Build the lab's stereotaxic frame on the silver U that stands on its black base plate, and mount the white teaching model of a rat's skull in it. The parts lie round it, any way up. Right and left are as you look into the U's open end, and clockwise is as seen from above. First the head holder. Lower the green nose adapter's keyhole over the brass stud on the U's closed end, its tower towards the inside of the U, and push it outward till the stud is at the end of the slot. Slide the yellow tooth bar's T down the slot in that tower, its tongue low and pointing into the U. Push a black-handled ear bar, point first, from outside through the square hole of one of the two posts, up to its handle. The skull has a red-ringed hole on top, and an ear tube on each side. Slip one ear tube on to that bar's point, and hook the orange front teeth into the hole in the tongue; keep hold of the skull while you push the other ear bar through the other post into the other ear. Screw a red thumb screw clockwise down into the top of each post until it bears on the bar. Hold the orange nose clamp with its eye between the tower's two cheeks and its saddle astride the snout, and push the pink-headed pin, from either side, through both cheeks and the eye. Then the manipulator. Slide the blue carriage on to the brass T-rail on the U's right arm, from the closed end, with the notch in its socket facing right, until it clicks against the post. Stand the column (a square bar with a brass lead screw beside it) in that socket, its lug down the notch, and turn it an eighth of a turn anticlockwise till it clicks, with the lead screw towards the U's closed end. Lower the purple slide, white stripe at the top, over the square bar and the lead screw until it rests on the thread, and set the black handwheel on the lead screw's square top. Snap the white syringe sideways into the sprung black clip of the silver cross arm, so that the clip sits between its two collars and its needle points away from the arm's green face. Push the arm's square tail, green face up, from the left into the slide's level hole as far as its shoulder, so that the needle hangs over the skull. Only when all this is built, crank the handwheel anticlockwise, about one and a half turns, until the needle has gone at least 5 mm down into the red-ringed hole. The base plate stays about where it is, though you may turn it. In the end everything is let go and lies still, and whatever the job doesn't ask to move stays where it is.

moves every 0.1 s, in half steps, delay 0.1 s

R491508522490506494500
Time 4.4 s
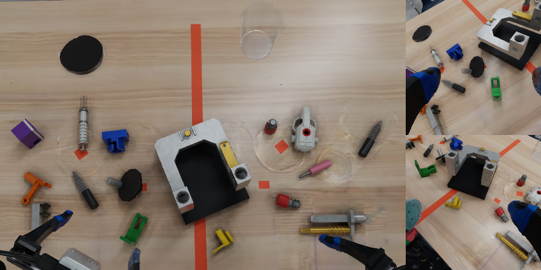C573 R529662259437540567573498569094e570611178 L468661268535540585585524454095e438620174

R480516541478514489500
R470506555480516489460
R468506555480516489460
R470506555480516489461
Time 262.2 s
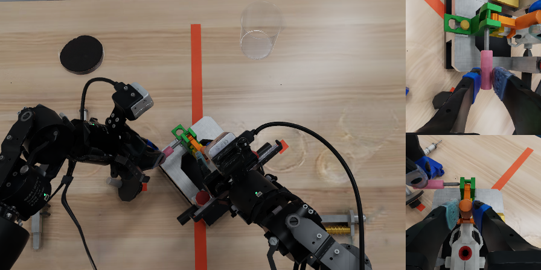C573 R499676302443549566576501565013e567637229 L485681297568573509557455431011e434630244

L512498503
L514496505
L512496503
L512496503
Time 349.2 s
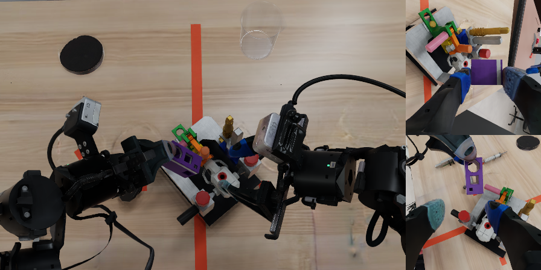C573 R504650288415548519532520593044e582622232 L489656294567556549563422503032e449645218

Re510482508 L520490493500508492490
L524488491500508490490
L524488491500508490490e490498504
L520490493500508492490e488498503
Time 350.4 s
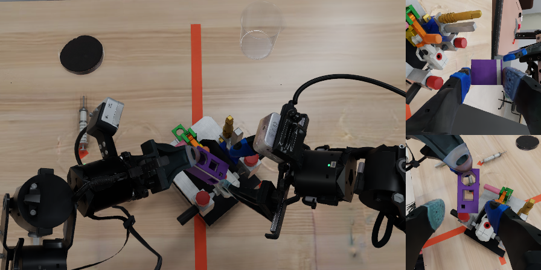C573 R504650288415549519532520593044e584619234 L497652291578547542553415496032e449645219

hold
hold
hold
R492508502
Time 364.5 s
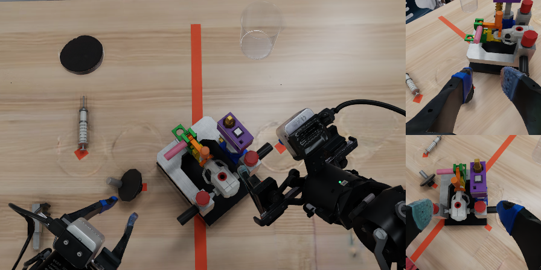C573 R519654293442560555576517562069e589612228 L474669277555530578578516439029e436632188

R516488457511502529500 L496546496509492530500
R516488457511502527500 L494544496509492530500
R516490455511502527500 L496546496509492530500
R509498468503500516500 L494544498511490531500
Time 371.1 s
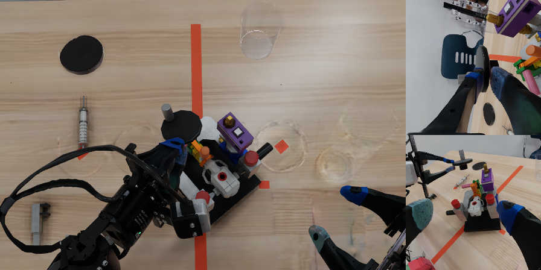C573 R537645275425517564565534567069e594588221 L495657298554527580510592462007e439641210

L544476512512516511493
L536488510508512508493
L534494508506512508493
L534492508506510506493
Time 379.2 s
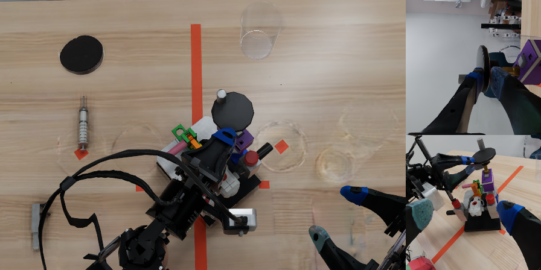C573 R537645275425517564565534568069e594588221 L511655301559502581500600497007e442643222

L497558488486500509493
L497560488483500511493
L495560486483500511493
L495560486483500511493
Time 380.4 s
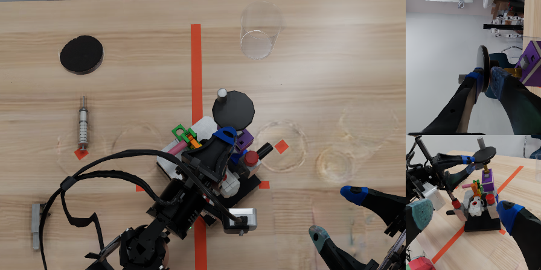C573 R537645275425517564565534568069e594588221 L511655301559500581501600499007e443643222

L494522494492498506493
L494514494494498504493
L496508496496498502493
L494516496494498506493
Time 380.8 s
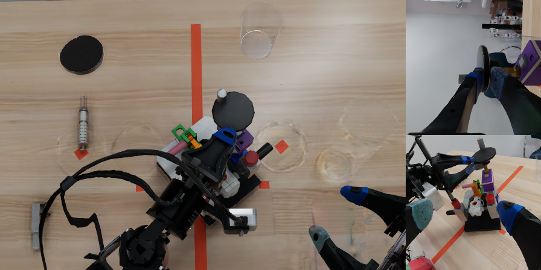C573 R537645275425517564565534568069e594588221 L511655301559502581500600498007e442643222

L492524494490498508493
L492528492488498509493
L490532492487498511493
L492536492488498507493
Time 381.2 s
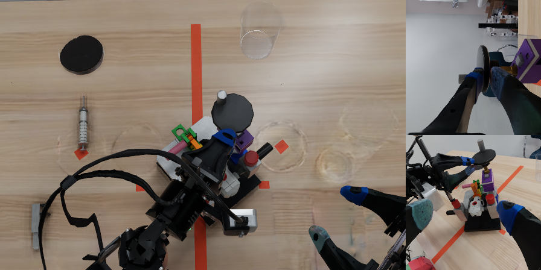C573 R537645275425517564565534568069e594588221 L511656301559505581497600495007e442643221

L494540492490498506493
L496540492490498506493
L496546490490498508493
L494552490488500507493
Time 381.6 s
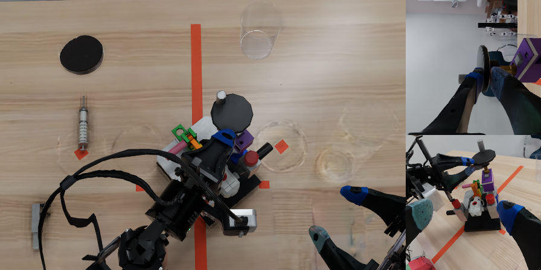C573 R537645275425517564565534568069e594588221 L511656301559505581497600496007e442643221

L495556488486500509493
L494562490486498509493
L493568488485498511493
L493570488481500513493
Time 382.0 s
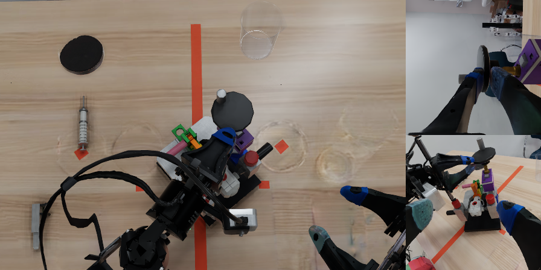C573 R537645275425517564565534568069e594588221 L511655301558501581500600499007e442643222

L493572486479500513493
L491572486479500513493
L491572486479498515493
L491572486479498515493
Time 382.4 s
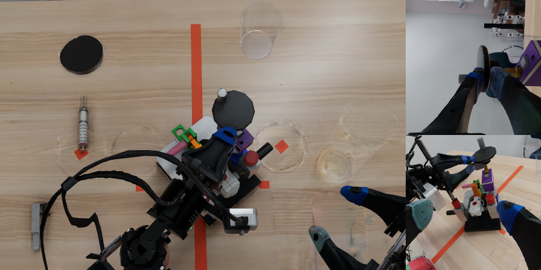C573 R537645275425517564565534568069e594588221 L511654301559500581500600500007e443643222

L491572486479500515493
L491572484479500515493
L491572486479498515493
L490530494486498509493
L492486504494498504493
L490486502492496506493
L492484502494496506493
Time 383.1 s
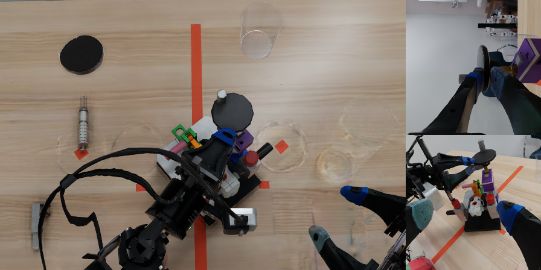C573 R537645275425517564565534568069e594588221 L511656301559507581496600494007e442643222

L498480504494498504493
L498480508494498504493
L502486506
L506490502504500498493
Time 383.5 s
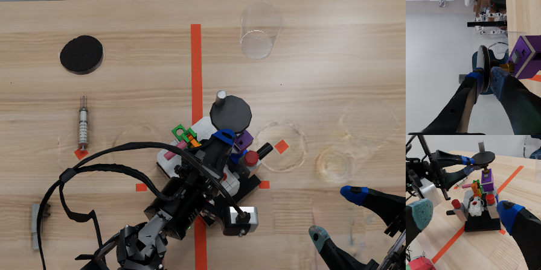C573 R537645275425517564565534568069e594588221 L510656301558515580491599487007e441642222

L506492500
L502494502
L502492502
L500492502
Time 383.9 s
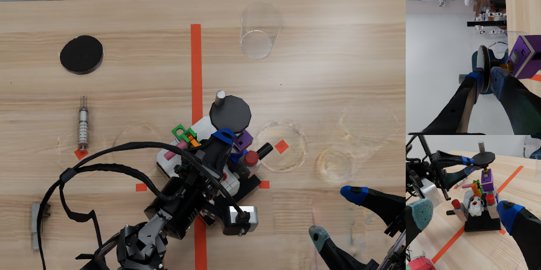C573 R537645275425517564565534568069e594588221 L510656301558515580491599487007e441642222

L502490502
L502488502
L502488502
L502488502
L500492502
L500494502
L500494502
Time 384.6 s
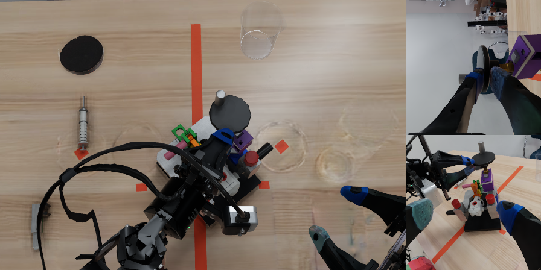C573 R537645275425517564565534568069e594588221 L510656301558515580491599488007e441642222

L500496502
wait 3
L500502500
L500502500500498500493
L500504500500496500493
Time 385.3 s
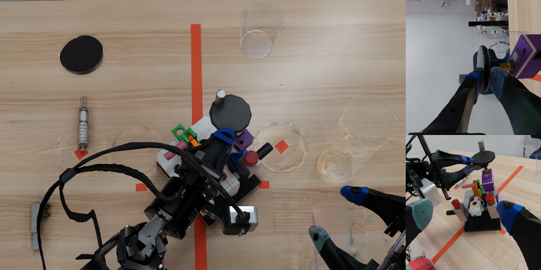C573 R537645275425517564565534568069e594588221 L510656301558514581492599489007e441642222

L500504502
L502506500
L502508498
L500508498
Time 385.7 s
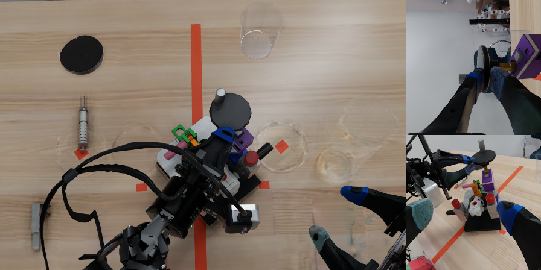C573 R537645275425517564565534568069e594588221 L510656302556513582492599489007e442643222

L500510498
L500508498
L502504498
L502504498
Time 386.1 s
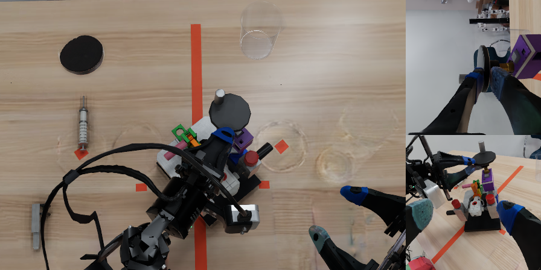C573 R537645275425517564565534568069e594588221 L510656302556513582492599489007e442643222

L502504498
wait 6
L500502498
L498504498498498500493
L498504498
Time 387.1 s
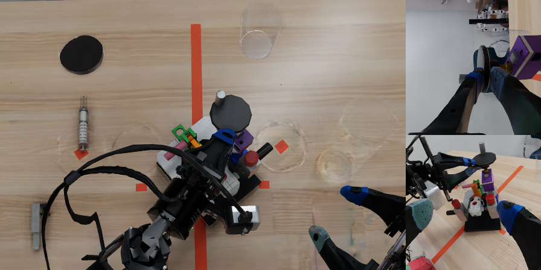C573 R537645275425517564565534568069e594588221 L510657301556514582492599489007e442643222

L500504498
L496502502500506500493
L492500504502512500493
L492498504502516500493
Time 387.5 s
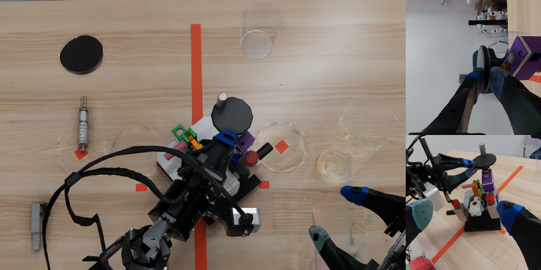C573 R537645275425517564565534568069e594588221 L511657301558513580493599489007e442643222

L492500502502518500493
L492502502504518498493
L492504502504518496493
L492504502504520496493
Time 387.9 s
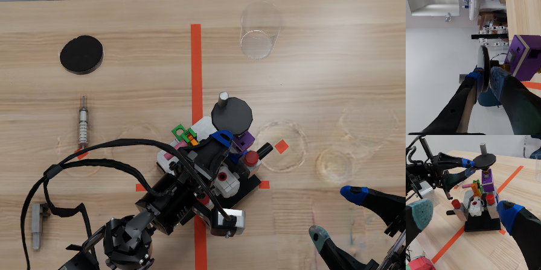C573 R537645275425517564565534568069e594588221 L510657300568511573493599492007e438641224

L492504502506520498493
L492506504504512498493
L494508502
L496508500502504498493
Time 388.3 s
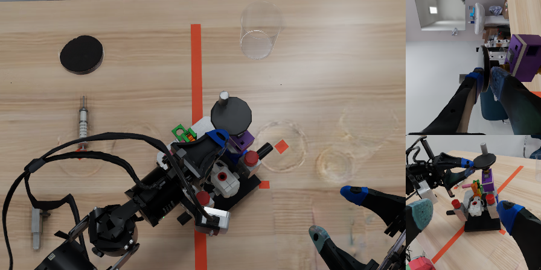C573 R537645275425517564565534568069e594588221 L509658301575506566495600496007e436640226

L498508498
L500512498
L506508496
L504506498
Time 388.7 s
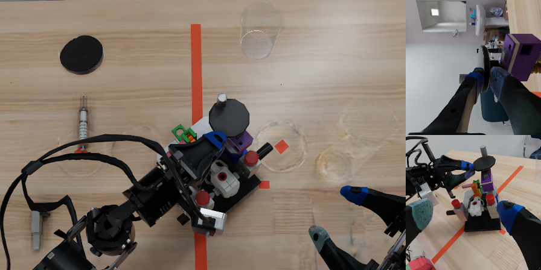C573 R537645275425517564565534568069e594588221 L509660300576505565495600497007e436640226

L502506498
L500506500
L500506500
L500504500
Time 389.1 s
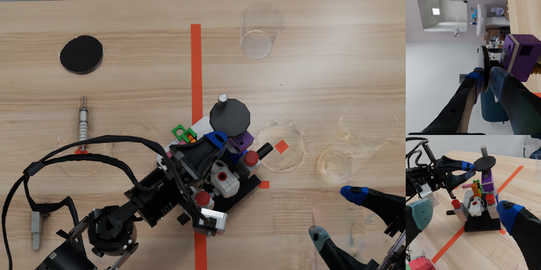C573 R537645275425517564565534568069e594588221 L509660301576504565496600498007e437640226

L500504498
L500504498
L500504498
L500504498
L500504498
hold
L500498500500500500518
L500494502502500498518
L500494502502500498514
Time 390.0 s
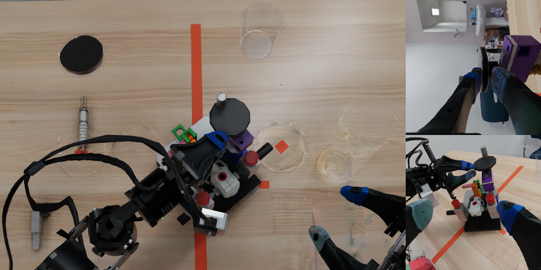C573 R537645275425517564565534568069e594588221 L509660300576505565496600497016e437640226

L498492506
L484492497
L474492491502496498500
L471492487502494498500
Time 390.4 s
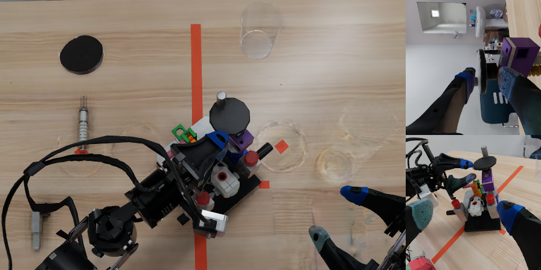C573 R537645275425517564565534568069e594588221 L509660299577506564495600497024e436640226

L478492493502494496500
L482490497
L482490497
L482490495
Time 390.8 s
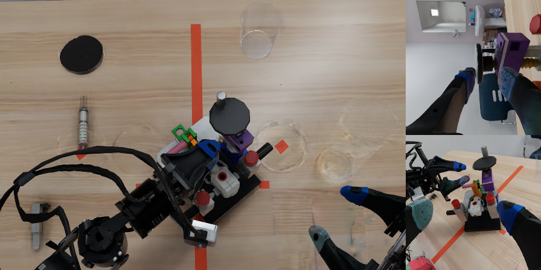C573 R537645275425517564565534568069e594588221 L506660296576506565495600497024e434639223

L484490495
L482490497
L482490497
L488490501
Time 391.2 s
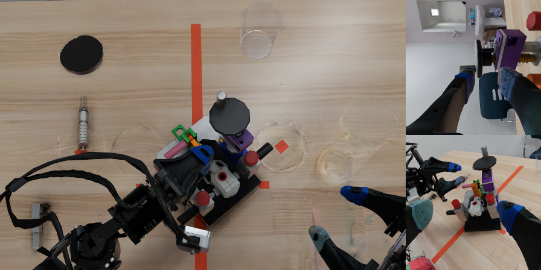C573 R537645275425517564565534568069e594588221 L504660295576506565495600497024e432638221

L494490504
L494490506
L494490506
L494490506
L494492506
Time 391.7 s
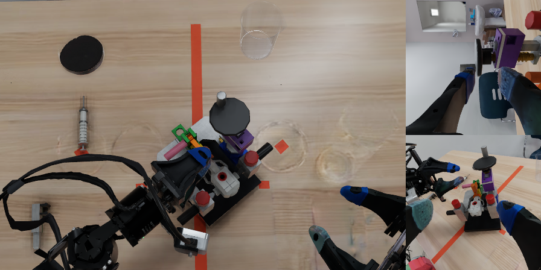C573 R537645275425517564565534568069e594588221 L503660294576505565496600497024e431637221

L496494504
L498498502
hold
hold
